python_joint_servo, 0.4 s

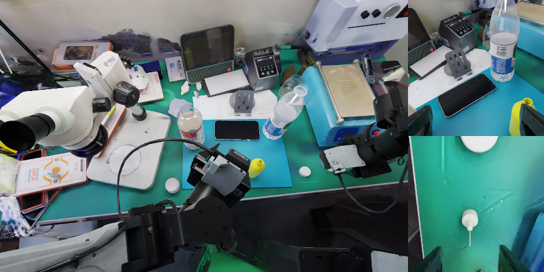R joints -9 88 55 -55 0 -113, 251 -348 63, 2 0 -100, 97 25 2, 45. L joints -73 80 37 19 -42 -11, 217 -18 185, 84 -46 -30, -50 -86 -9, 71. Camera 78 31 596, 42 2 -91, 4 -100 -1
right.servo_j([-0.158, 1.538, 0.954, -0.965, -0.002, -1.975])
right.gripper.move(0.045)
left.servo_j([-1.282, 1.391, 0.649, 0.333, -0.734, -0.185])
left.gripper.move(0.071)

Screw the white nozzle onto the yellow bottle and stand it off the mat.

right.servo_j([-0.151, 1.545, 0.950, -0.980, -0.001, -1.993])
left.servo_j([-1.360, 1.617, 0.566, 0.762, -0.796, -0.183])
left.gripper.move(0.070)
